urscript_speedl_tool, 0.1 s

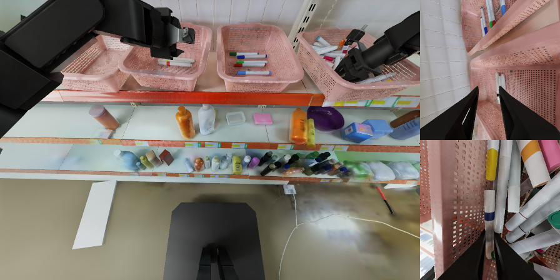R 399 289 383, -34 92 20, 94 31 16, 13. L -90 207 460, 43 55 72, -14 83 -55, 37. Base. Camera 338, 0 87 50, 100 0 0

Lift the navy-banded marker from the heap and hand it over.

speedl(in_tool([0.023, -0.020, -0.085, -0.01, -0.03, -0.04]), a=5) # right
rq_move(255) # right
speedl(in_tool([0.066, -0.008, -0.012, 0.36, 0.02, 0.26]), a=5) # left
rq_move(157) # left
set_base([0.000, 0.000, 0.00])
